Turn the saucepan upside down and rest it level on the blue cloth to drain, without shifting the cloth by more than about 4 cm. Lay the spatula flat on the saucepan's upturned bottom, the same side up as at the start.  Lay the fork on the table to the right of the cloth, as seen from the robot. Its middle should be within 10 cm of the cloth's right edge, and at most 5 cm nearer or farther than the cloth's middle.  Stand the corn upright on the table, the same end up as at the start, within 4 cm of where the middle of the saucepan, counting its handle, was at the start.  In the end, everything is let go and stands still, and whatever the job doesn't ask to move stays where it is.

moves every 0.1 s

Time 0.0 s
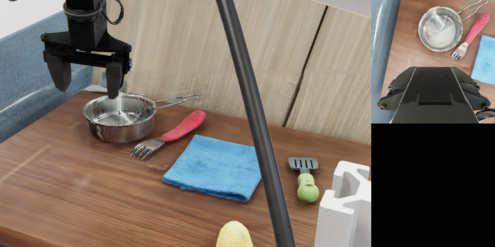C528 R470567402497597524402492517050

R499494501505499496500
R496488504511497491500
R495491508519494485500
R492496511525490480500
R489502511527484483493
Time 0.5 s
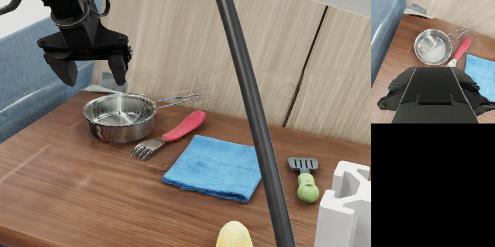C528 R472565406514584553401510511048

R487502512528479486493
R494515510523480494493
R497529508517478500500
R502519512516478506500
R503510515514475510500
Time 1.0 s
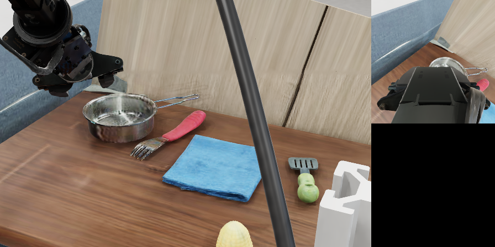C528 R466569413486553584404514475040

R503506514512473512500
R504510511509473514500
R505513508504477511500
R505513506501482508500
R503511505501487505500
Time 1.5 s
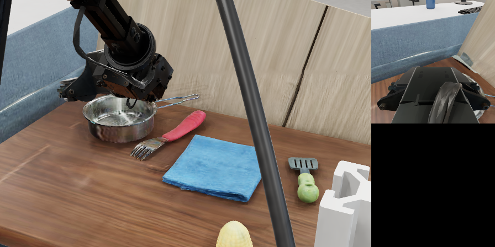C528 R466572417443536574421501439040

R501511503501491503500
R500509501501495502500
R500507501
R498503500
R495500499500499499500
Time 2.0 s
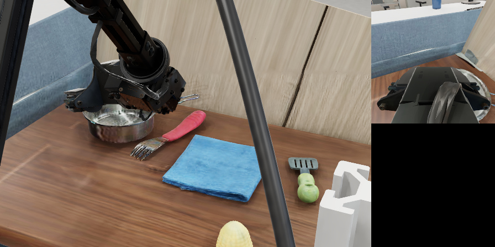C528 R466576417438534571424498435040

R495498500
R497499501
R497499500
R497499500
R497500500
R497500500
R497500500
hold
R497500500
R497500500
R497500500
hold
R497500500
R497500500
R497500500
hold
R499508499
R501517498500500500500
R501519499
R502521500
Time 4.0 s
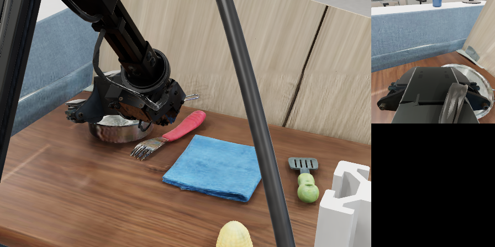C528 R466580417438535571425500434040

R501515501
R501508502501500501500
R501503502
R500502501
R499500500500500501460
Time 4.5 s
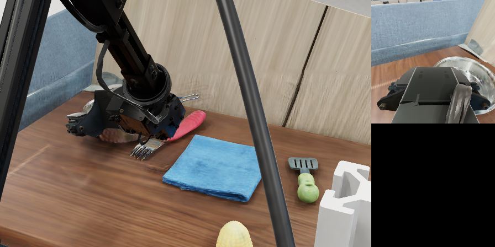C528 R466584417438535570425499434033

R498501499499499501460
R498501500499500501476
R499500501500500500489
R500501500500500500489
R500501500500500500489
hold
R507484501504501495490
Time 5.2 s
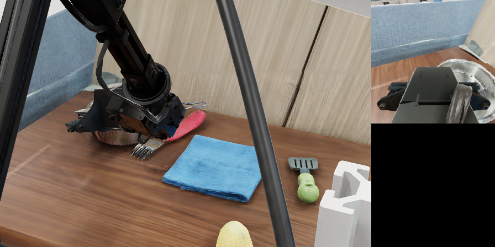C528 R466583417438534570425500434012

R514468502509502489490
R523469498518501480490
R531476493523501472490
R537487488522502467490
R540490487523502463490
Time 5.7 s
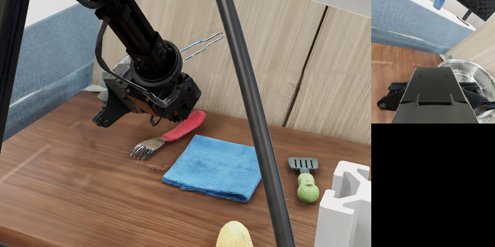C528 R476574414451532581441556442012

R540492487522501461490
R540495486519502460490
R540495486516502460490
R539495486515502459490
R539494487513502457490
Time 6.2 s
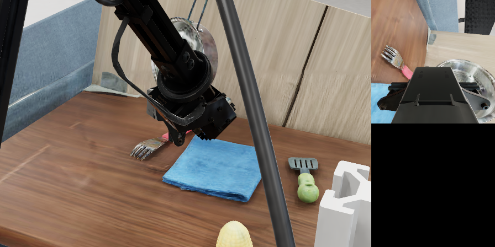C528 R494572408473530592505595470011

R538496486510502458490
R538495486508502457490
R538495485506503457490
R537499485503503457490
R537503485500502457490
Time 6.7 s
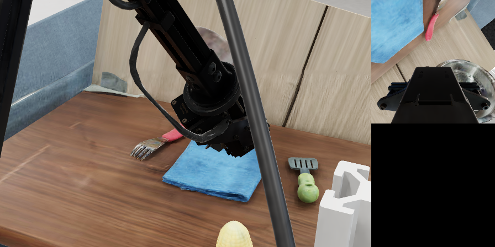C528 R511570402497528596577562484011

R538503488500502457490
R541503491501502457490
R534506493500502465490
R527508494501502473490
R516511496501501485490
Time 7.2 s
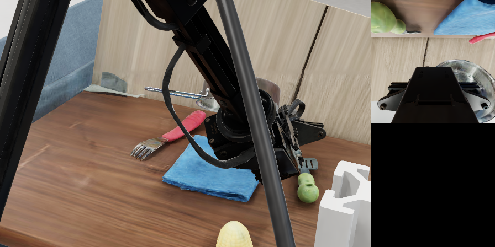C528 R525573398515523596599503484011

R509516498501501494490
R505513499
R504509500
R500512497498501503490
R493518495495501506490
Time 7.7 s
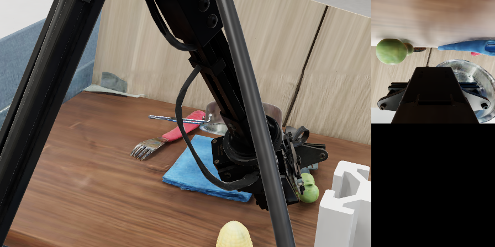C528 R526580397516524596599499484011

R495513496497501504490
R499506498
R501502500
hold
hold
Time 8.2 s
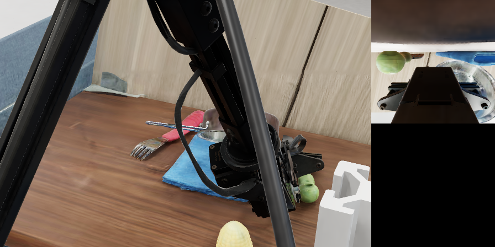C528 R525582396516526595599501483011

R501500500500500500514
R501500500500500500510
R501500500500501501506
hold
hold
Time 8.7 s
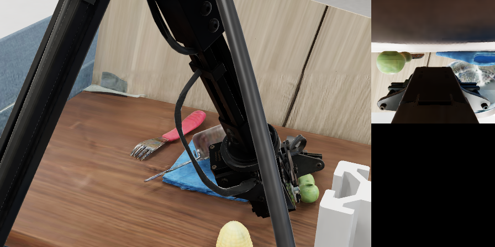C528 R526582396516526595599501483020

hold
hold
hold
R504491495496501499500
R507482489492501499500
R503484483487500500500
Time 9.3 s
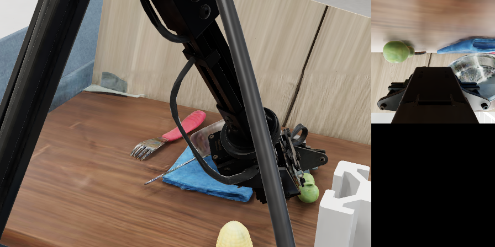C528 R526581395516532593598501483020

R502490477483501501500
R500494473484501501500
R500492473486501499500
R500493473488501499500
R500493475491501499500
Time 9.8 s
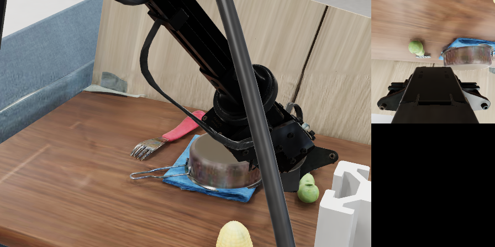C528 R525578382515558580598499482020

R497493485496507502529
R495493495500511504529
R492491495503521511517
R491491491504531516500
R488489490505534517500
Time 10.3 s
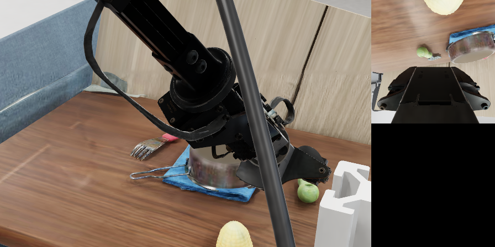C528 R525575375535562570581518444049

R487488490507535519500
R486488491509535520500
R486488491510534520500
R489484494512533521500
R493480497514533520500
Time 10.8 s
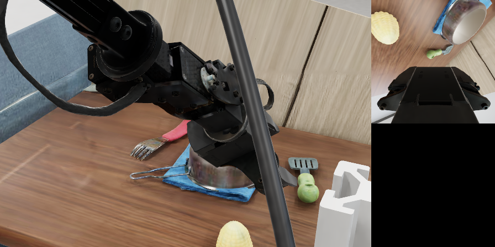C528 R520571368550570551513552415049

R492482496514532521500
R491484495514531521500
R493487492514533523500
R495488489513534524500
R495488489513533524500
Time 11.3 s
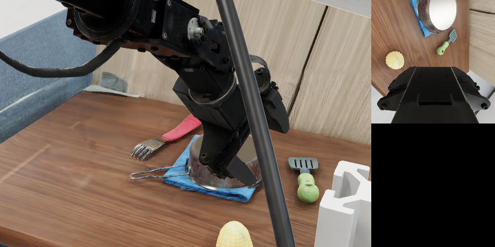C528 R516566364543582538440557444049

R494489491513531524500
R495491491513531525500
R496493490512532527500
R497505490508531529500
R498517491506530530500
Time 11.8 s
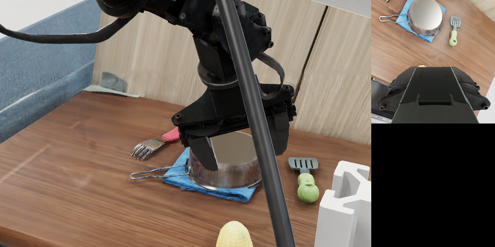C528 R511565360518591537402520500049

R498525490504524523500
R498531489502518516500
R498527492501509508500
R500523496499502502500
R500515499
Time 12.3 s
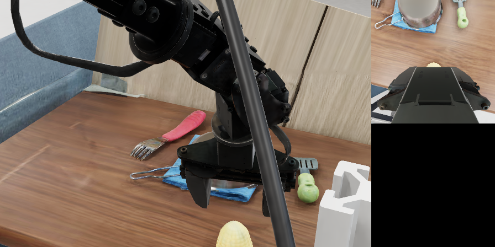C528 R510575358507592538402499521049

R499511499
R499505499
R499503499
hold
hold
R501509499
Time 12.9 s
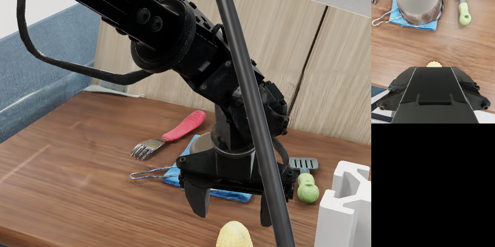C528 R510578358507593537402499521049

R502517497
R501521496
R500523496
R500517497
R499512498
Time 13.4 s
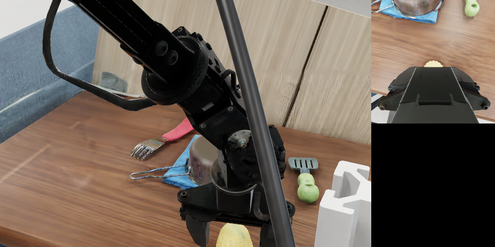C528 R510586357506592537402499520049

R500506499
R500503499
R500501499499500500460
R499501500499500500460
R500501500499499499466
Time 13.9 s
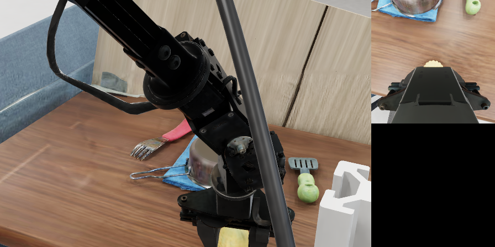C528 R510587357506593537402498521029

R500501499499499500472
R500501499499500500473
R500500499499500499473
R504483502502499497490
R509465505505499495490
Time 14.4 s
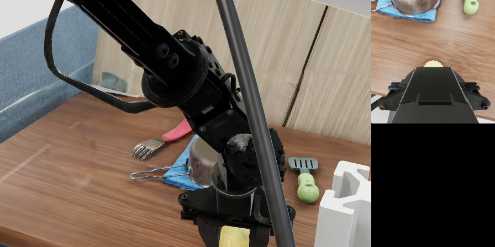C528 R510585357507592538402499521028

R505456515503498497490
R501454526500496498490
R495476544496494501490
R491496558493493505490
R484504565493493504490
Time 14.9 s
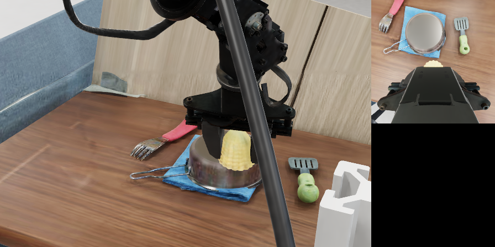C528 R511571376505593536402497520028

R480504566495494502490
R473501566497494500490
R470500564498496498490
R464501561499496498490
R460502560500496498490
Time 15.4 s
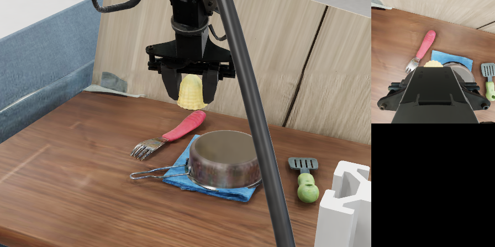C528 R498569407504594534402498518028

R459510556503497497490
R459518553505498497490
R469532530
R480542511498498499490
R491534501497499500490
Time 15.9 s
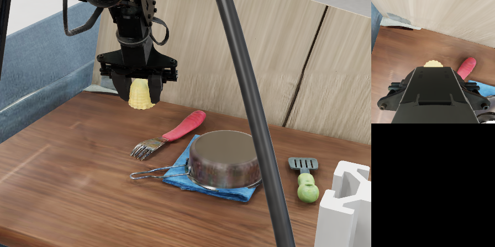C528 R483581423505593537401498516028

R497526499
R502516498
R504510498
R503505499
R502502500
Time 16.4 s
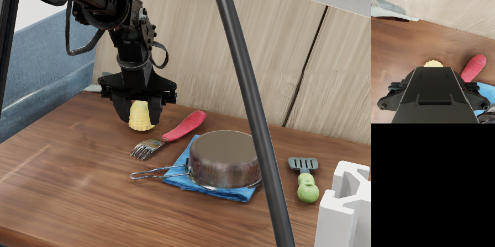C528 R483587423505593536401498516028

R502501500
R502501500
R502500500
R502500500
R502501500
R502501500
R502500500
hold
R501500500500501500522
R501500500500501500522
R501500500500501500518
hold
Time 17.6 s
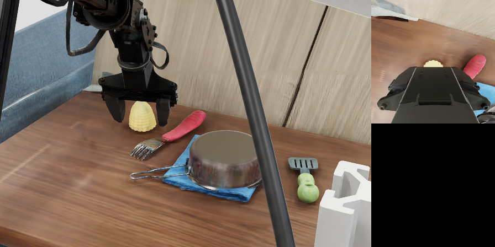C528 R483587423505593536401499516049

hold
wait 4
R502477503503500499500
R504453506506500498500
R510446501504500499500
R517446495501500500500
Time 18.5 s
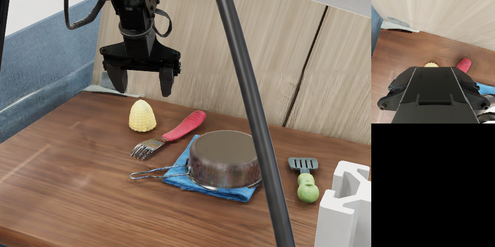C528 R486574423506592538401500516049

R533463484495500500500
R545476477492499500500
R553502468487499503500
R556523464484499506500
R555521460485499508496
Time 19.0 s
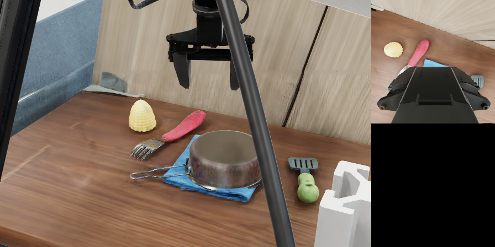C528 R508571409502598519401500510048

R552515456487499509500
R548506456491499510500
R545504455493499511500
R535505462496499509500
R526507469497500508500
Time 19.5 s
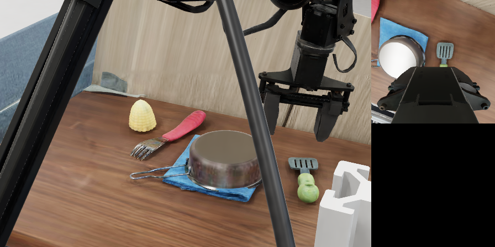C528 R530576389487599503401487506046

R513510478497500507500
R505513483497500506500
R500511493499499503500
R499509502501499500500
R499505503
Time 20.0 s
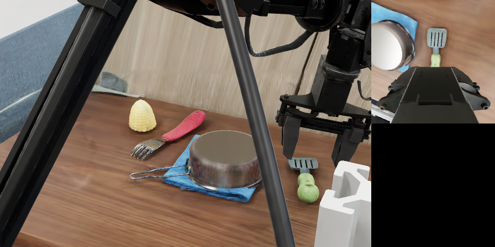C528 R533580384483598500402483507046

R498501503
R497500502
R497500502
R497500502
R498500503
R498500503
R498500502
R498500502
R498500502
R499499502
R499499502
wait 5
R496507502
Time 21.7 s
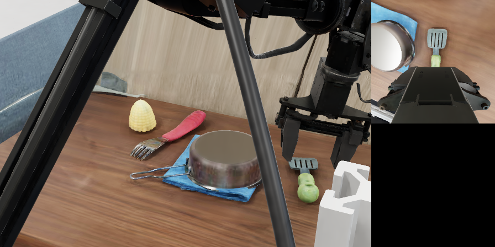C528 R533581385482598500402483507046

R494516504
R494520504
R495521502
R497516501500500501500
R498511501
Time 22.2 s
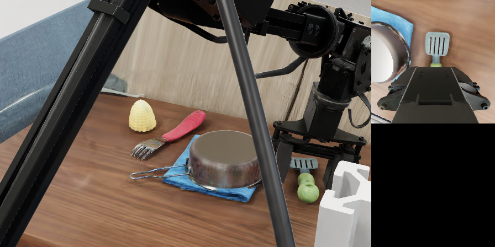C528 R532588386482598501402482507046

R498505501
R498502500
R500501499500500500460
R502501498500500500460
R502501499500500500470
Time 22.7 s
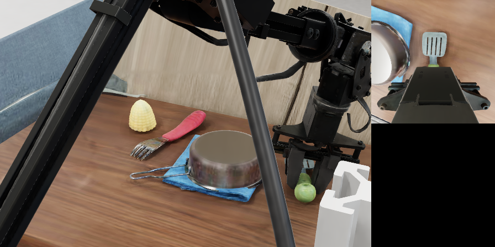C528 R531589385482598500402482506019

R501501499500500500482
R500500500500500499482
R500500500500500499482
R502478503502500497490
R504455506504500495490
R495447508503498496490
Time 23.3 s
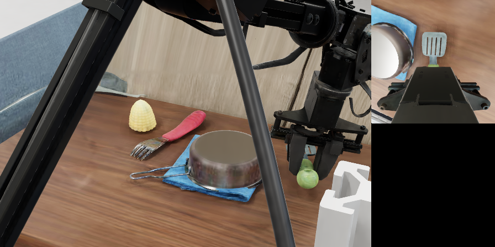C528 R532582386483599503402483505019

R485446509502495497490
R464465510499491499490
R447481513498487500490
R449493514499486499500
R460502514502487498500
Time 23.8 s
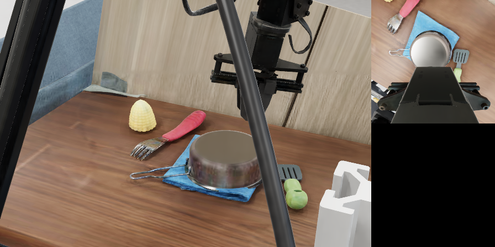C528 R514570391483598500402483488000

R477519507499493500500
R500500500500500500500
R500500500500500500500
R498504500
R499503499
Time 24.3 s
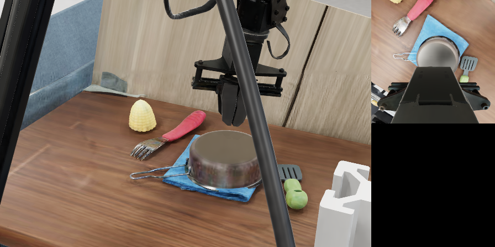C528 R510572392483599500403483485000

hold
R500486500503501493500
R501472500506503487500
R507476497510507476540
R510484495514510467540
R509492491518507467533
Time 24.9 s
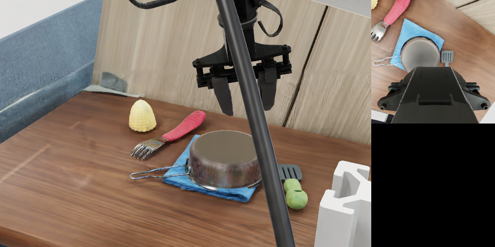C528 R516567391521596517402521498036

R508493492522503468513
R511495488525501476500
R514497485527497482500
R514500484528495491500
R515501483528493498500
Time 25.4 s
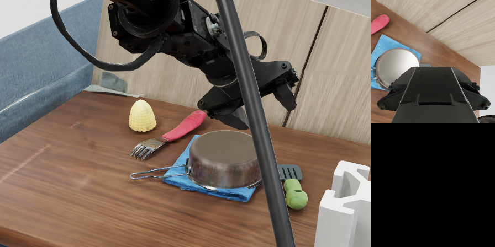C528 R520567388546568557414549511044

R516513481525494508500
R514527480519491517500
R518522481519489521500
R522513483521488523500
R521511484516489520500
